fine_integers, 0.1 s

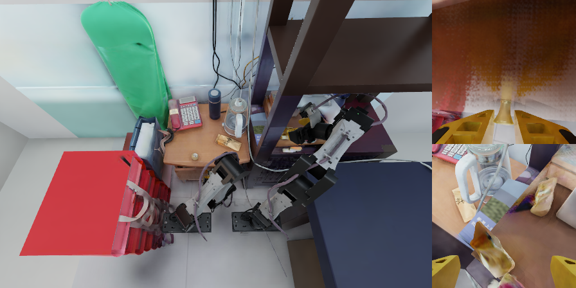R 317 -296 619, 59 51 -62, 64 -77 -2, 71. L 237 63 253, 79 28 -55, 13 -95 -29, 14. Camera -95 24 1236, 48 0 -88, -1 -100 0
31676,-29644,61944,-24279,-8626,-11592,7072,23654,6280,25273,-25183,162,-12739,1400

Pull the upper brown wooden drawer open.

31674,-29643,61943,-24275,-8604,-11576,6976,22988,6200,25329,-25526,-146,-12471,357
